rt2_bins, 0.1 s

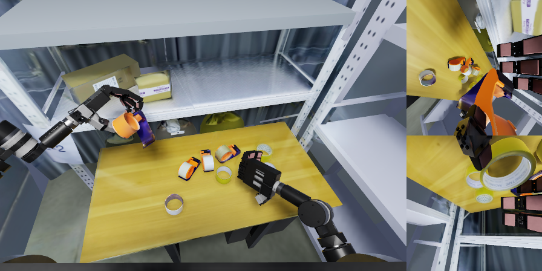R 573 -284 151, 22 17 -96, 97 10 24, 62, tips -37 89 158, 5 170 193, -28 175 155, -26 194 127. L 650 277 420, -20 -96 18, -90 25 36, 55, tips -40 -88 164, 2 -172 179, -30 -185 151, -33 -186 110. Base. Camera 113 -3 932, 67 -1 -75, 0 -100 1

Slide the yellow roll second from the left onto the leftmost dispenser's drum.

0 127 135 130 135 130 127 122 128 128 128 128 128 128 128 128 128 128 128 128 128 128 128 128 128 128 144 128 128 128 128 128 128 128 128 128 128 128 128 128 128 128
